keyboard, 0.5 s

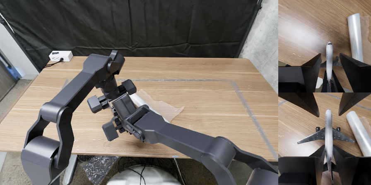R -70 528 339, -34 73 59, 86 -2 52, 14. L -106 494 397, 3 98 19, 87 -12 49, 40. Camera 631, -1 73 68, 100 1 0

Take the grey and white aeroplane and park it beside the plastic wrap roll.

R> x14 L> f7 w2
